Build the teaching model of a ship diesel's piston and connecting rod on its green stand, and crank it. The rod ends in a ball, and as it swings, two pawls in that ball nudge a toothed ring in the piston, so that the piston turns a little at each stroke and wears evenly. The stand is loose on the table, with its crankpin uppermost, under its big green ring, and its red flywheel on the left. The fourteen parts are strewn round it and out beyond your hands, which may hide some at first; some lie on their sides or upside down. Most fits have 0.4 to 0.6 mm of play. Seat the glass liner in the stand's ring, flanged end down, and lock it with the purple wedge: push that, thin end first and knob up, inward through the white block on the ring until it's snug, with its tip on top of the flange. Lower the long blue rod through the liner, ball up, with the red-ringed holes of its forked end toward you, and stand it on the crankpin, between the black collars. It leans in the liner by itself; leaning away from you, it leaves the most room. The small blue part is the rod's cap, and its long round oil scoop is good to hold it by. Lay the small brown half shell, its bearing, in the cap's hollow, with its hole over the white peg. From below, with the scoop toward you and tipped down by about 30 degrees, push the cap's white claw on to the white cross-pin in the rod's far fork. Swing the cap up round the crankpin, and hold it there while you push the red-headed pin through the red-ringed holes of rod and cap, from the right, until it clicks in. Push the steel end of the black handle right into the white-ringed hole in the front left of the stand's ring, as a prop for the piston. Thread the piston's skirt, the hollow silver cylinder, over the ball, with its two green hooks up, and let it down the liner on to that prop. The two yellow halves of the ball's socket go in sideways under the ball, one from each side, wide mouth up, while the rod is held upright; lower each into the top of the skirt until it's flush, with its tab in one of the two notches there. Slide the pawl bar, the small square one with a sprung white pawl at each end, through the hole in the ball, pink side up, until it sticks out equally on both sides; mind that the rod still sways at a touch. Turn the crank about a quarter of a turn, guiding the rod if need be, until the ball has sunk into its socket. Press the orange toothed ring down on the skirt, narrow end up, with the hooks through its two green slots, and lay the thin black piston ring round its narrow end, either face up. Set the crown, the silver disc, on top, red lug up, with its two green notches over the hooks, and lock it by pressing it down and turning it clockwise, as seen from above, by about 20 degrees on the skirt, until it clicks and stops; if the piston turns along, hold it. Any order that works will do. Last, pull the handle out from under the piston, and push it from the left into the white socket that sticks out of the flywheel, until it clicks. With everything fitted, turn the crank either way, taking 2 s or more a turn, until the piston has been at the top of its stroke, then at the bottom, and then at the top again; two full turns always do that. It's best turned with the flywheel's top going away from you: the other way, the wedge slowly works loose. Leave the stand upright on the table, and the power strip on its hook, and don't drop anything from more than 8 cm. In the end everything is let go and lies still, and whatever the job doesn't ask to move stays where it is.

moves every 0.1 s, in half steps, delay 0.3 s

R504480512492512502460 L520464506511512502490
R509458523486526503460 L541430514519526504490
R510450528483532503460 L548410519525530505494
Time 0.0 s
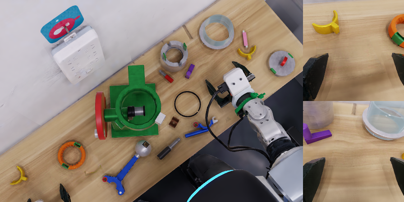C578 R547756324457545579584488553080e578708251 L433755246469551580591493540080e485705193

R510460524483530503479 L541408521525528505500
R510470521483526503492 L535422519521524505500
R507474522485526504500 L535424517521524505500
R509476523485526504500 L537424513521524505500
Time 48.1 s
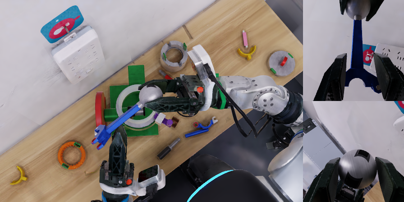C578 R498668288404471494476564573041e582698279 L485677273512450586503587550032e500709194

R494498501524488480490e493472539 L491510467485514463500
R492502502532484471490 L488512472483512461538
R493504503529484469490 L483512476483512461538
R494506505528484470490 L479514481483512461524
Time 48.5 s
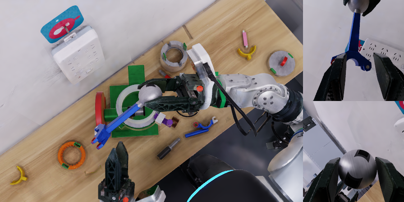C578 R497667288404474491476561576041e581696281 L483681267509458590525589539032e501705185

R495506504528484470490 L475514483483512461506
R493508503526484469490 L470518487481512460500
R494508505526484469490 L469518488480510459500
R494508508527484468490e466452532 L468520490480510459500
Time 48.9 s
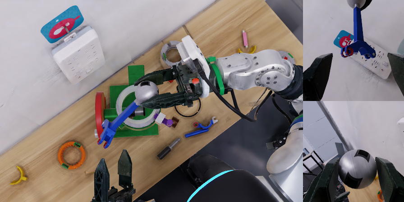C578 R496667288403494478478547586041e579686291 L481684263509466594547584526069e498700180

R495514511530486467490e461454529 L468520490480510459500
R494514515532488468490 L468520490480510459500
R496516517530490467490 L468520490480510459500
R496512519530490467490 L468520490480510459500
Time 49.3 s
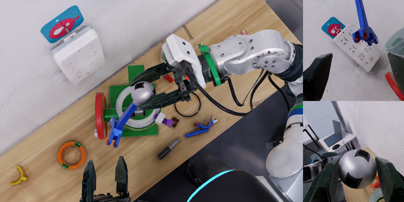C578 R494666287407515467473533590041e574676297 L477688262510476596567573511070e493696176

R496514519531490466490 L468520490481510460500
R494512523533492467490 L468520490480510462500
R494512523532492468490 L466520489480510462500
R494510523532492468490 L466518489478510461500
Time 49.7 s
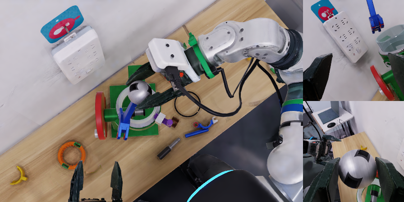C578 R493666287414534462468520592041e568667301 L474692261513484598581558499070e488692174

R496510524533492469490 L466518489478508461500
R497522525523498477490 L468516490482506466500
R499528523515502486490 L471512492487506474500
R497526518507504493490 L476510493489504480500
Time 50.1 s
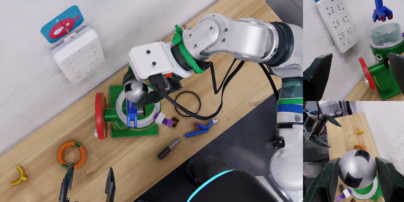C578 R492666288427559464459505591041e560656302 L470697260519494598593533484070e482686174

R496520512507502497490 L479506495491504484500
R498510511 L479506495491502484500
R498502511 L479506495490504483500
R498498511 L477506494490504483500
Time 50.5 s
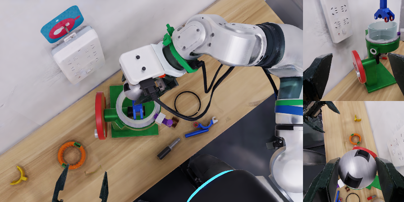C578 R492670290434568468457501590041e558652301 L467700258523499597596515477070e478684175

R498498511e507490497 L479504495489504485500
R498496511e507488497 L482502497493502493500
R498496506 L487498498
R497494505 L487494498
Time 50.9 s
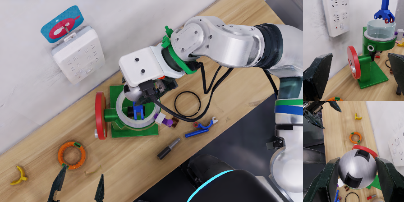C578 R492671290435569468457501590041e558653301 L465702258526501596596504474070e476682176

R499496504 L488494499
R501496503 L488494499
L488494499
L491494499
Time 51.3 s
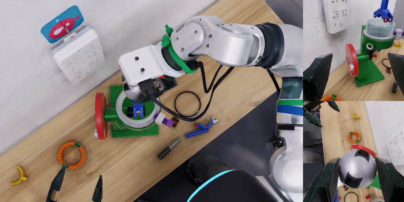C578 R492672291434569469458500591041e559652301 L465703258528503596596498472070e475682176

L494498498
hold
hold
hold
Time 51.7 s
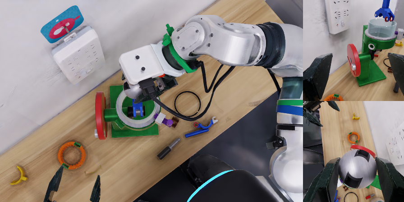C578 R492671291434568470458500591041e559652301 L464703257527503596596499473070e475681176

hold
R500518500
R498536499500502500490
R499554497
R499560494
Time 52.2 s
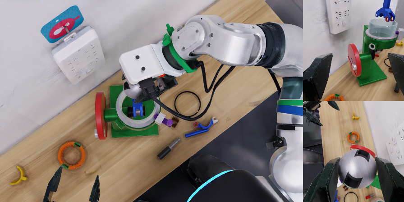C578 R492671291434568470458500591041e559652301 L463702257527503596596500473070e475681176

R499558494
R499550494
R498538496
R498524496
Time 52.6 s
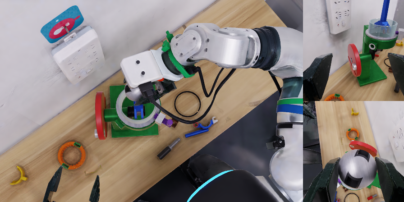C578 R492681292434569471460501592041e561657302 L463702257527503596596500473070e475681176

R498522499
R498522499
R500524500
R501522498
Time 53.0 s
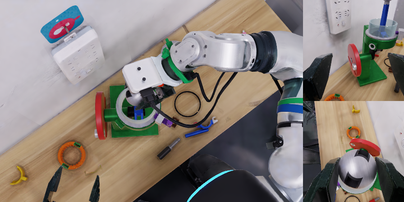C578 R492687291433568470460501592041e562662302 L463702257527503596596500473070e475681176

R499520497
R499518497
R499518497
R499514497
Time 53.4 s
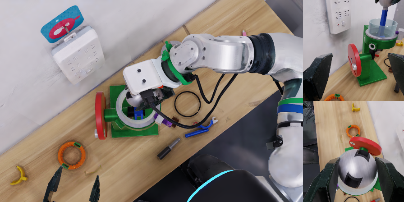C578 R492690291433568470460501592041e563663302 L463702257527503596596500473070e475681176

R499510497
R499506497
R499504497
R499504497
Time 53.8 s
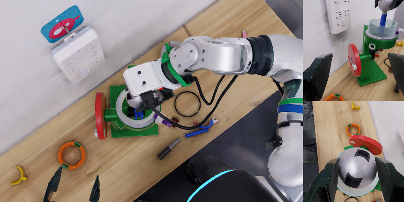C578 R492693291433568470460501592041e563665302 L463702257527503596596500473070e475681176

R499504497
hold
hold
hold
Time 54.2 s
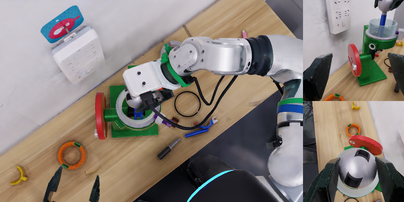C578 R491693291433568470460501591041e563665302 L463702257527503596596500473070e475681176

hold
R500506500
R502510501
R502514501
R500516500
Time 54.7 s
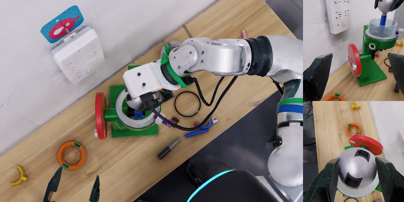C578 R491694291433568470459500591041e563665302 L463702257527503596596500473070e475681176

R500518500
R500518500
R498512506496500499490
R499506512488500499490
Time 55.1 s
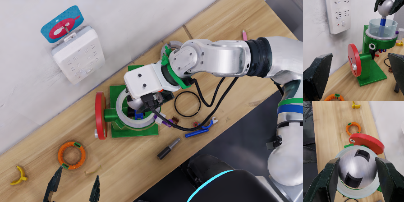C578 R492696291433568470459500591041e564667302 L463702257527503596596500473070e475681176

R500506510489500498490
R501502513488500499490
R501502513487500498490
R499500512488500499490
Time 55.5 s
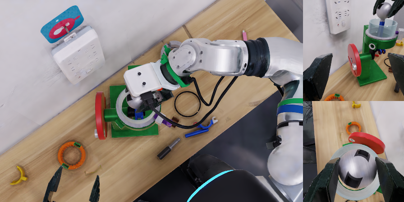C578 R491698292433567468459503591041e564668302 L463702257527503596596500473070e475681176

R501500506494500498490
hold
hold
hold
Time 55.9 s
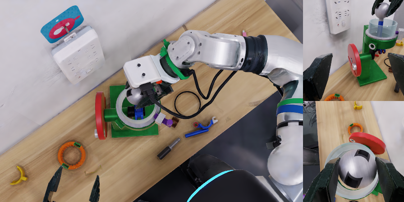C578 R491698294433565464459509591041e563668302 L463702257527503596596500473070e475681176

hold
hold
R500500500500500500539
R500500500500500500539
R499500502500502500528
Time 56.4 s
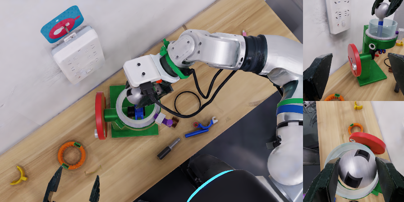C578 R491698294434565463459509591041e563668302 L463702257527503596596500473070e475681176

R499500502500502500509
R500500500
hold
hold
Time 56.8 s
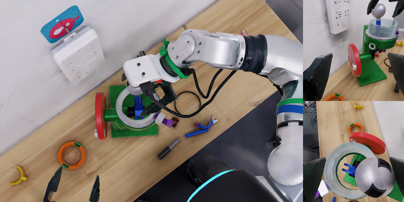C578 R491698294434565464459509591079e563668302 L463702257527503596596500473070e475681176

R514478507
R530456513
R546452515500498500460
R554464513500498500460
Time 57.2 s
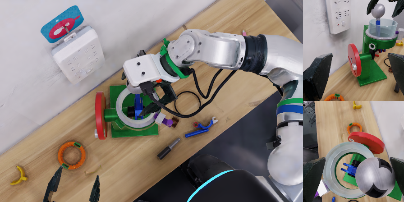C578 R492698295433566465460509591079e564667302 L463702257527503596596500473070e475681176

R561500510504502498467
R563532504506504499486
R560548498508502498500
R556546500509502501500
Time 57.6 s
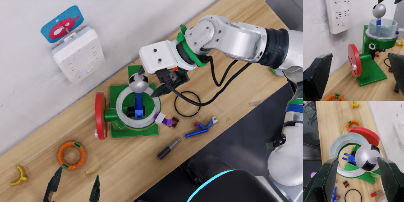C578 R498691299433566466461508592047e569663301 L463702257527503596596500473070e475681176

R553546500509502501500
R555548501510504500500
R552550499512502501500
R553554500512502501500
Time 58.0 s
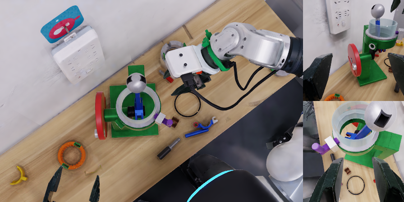C578 R512700300434569471465505594033e582662295 L463702257527503596596500473070e475681176

R550558498511502502500
R549562495509502501500
R547566491507502500500
R547568491507502497500
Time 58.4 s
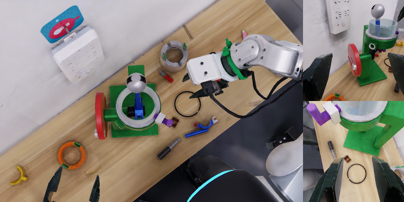C578 R522709300433571477469501595033e589660290 L463702257527503596596500473070e475681176

R547572491505504496500
R548576487505502496500
R546578483504502498500
R547580481
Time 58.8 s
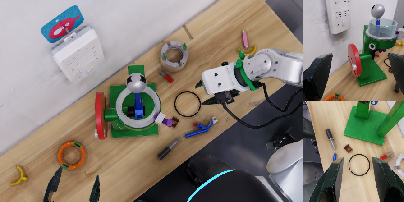C578 R529720299432571482471497596033e592660287 L463702257527503596596500473070e475681176

R548580480503502495500
R546576479502502494500
R537554482e510532485
R531546483e510530485
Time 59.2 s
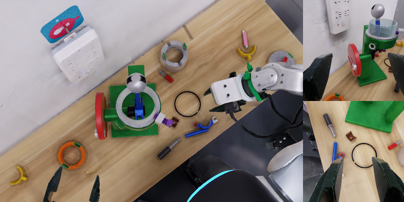C578 R535732297431571485473494596033e594665286 L463702257527503596596500473070e475681176

R528540488
R528540488502500497500
R529536483
R527532482
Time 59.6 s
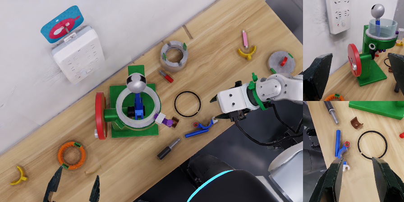C578 R540740295432572487474493596033e595671284 L463702257527503596596500473070e475681176

R522528482497498493500
R524528483497500493500
R524526480496500495500
R524526480
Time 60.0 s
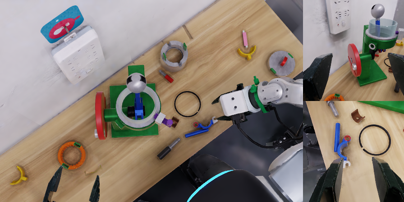C578 R542745295431572489474491596033e595675283 L463702257527503596596500473070e475681176

R524524480496498495500
R521520480496498495500
R518516481496498495500
R515512481496500495500
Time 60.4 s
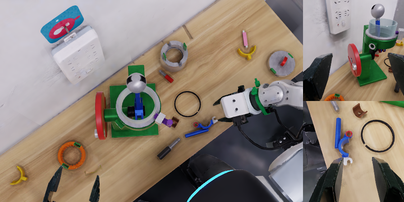C578 R543748295431572489475490596033e595677282 L463702257527503596596500473070e475681176

R517512483495500494500
R516510480495498494500
R516510480493498495500
R512508486
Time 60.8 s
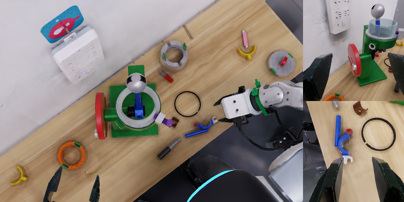C578 R543749295431572490475490596033e595677282 L463702257527503596596500473070e475681176

R506504492
R505504496
R502502497
hold
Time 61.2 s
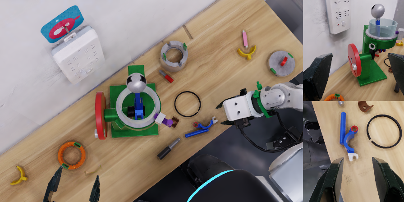C578 R545750293432573488474492596033e595677282 L463702257527503596596500473070e475681176

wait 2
R494516498
R488534496
R484542499
R489542502
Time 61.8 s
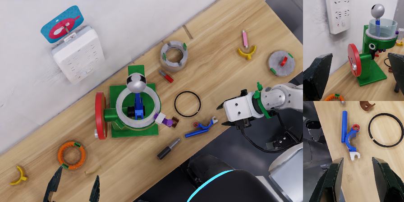C578 R545751292433573488474493596033e595678282 L463702257527503596596500473070e475681176

R493534503
R493526503
R497512505
R498504503
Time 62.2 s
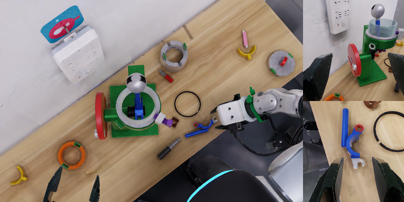C578 R542757291432572487474493596033e593684281 L463702257527503596596500473070e475681176

R499500502501498498475
R498498503501498498475
R498498503503498499486
R498498503502500501491
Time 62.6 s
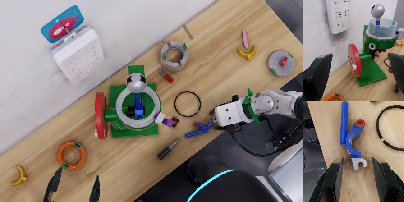C578 R542760291433573487474493596027e591687281 L463702257527503596596500473070e475681176

R499498502502500501491
R499498502500500500491
R499478502
R497460501
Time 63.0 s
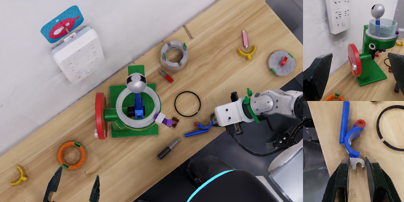C578 R542760291434574487473493596017e591686281 L463702257527503596596500473070e475681176

R494446498
R491442496
R491460499
R489480498
R491494499
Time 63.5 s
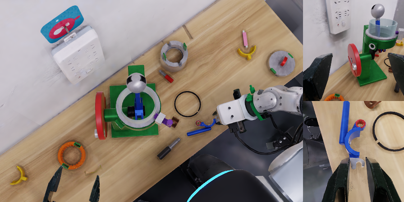C578 R543753292435575487472492596017e593681282 L463702257527503596596500473070e475681176

R496498502
hold
hold
hold
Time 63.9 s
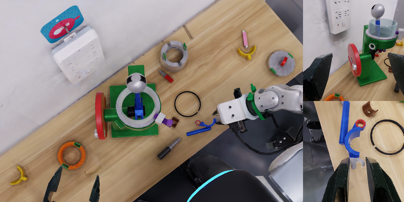C578 R542750291434574486472493596017e594677282 L463702257527503596596500473070e475681176

hold
hold
R486498493510492510490 L517524500487506494460
R470496487521484519490 L533548498474514489460
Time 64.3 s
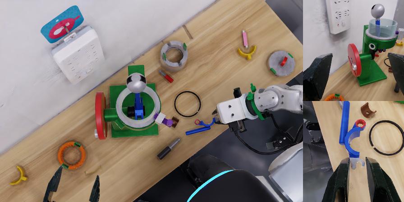C578 R542750291434574487473493596017e595678282 L463702257527503596596500473070e475681176

R460494480529474525490 L546566497464520485470
R460494480532474524490 L548570497464522485489
R463494477532472524490 L549572495463522484500
R462494474531472526490 L551576494461520485500
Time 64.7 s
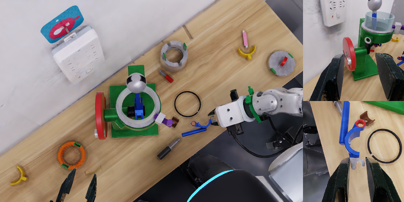C578 R538749290429569489470484594017e594679282 L466707257532511594595493469033e474681177

R462496474531472526490 L549578492459520486500
R461494476531472526490 L549576492460520484500
R460494477532472524490 L548576490460522484500
R461494476532472524490 L550578488458522483500
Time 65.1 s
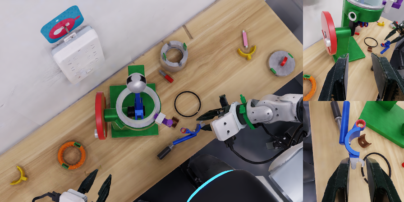C578 R531748287420559491462462585017e593684281 L475719257545526585589478460027e471682180

R461494476532472524490 L551578486457522485500
R461494476531472526490 L551578486457520485500
R464496475529474525490 L552574492463518487500
R470498477525478520490 L552564499471514490500
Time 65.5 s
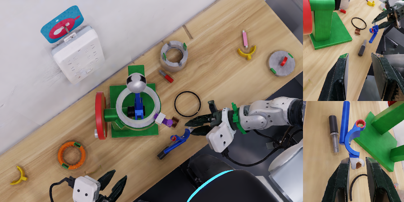C578 R523747284413547489459441570017e590689280 L483731257558539572581461456027e469686186

R478498480520482514490 L546556500477512491500
R486498485513486509490 L532538500485508497500
R481498485515484513490 L514522497491504499500
R476496481519482515490 L507510497
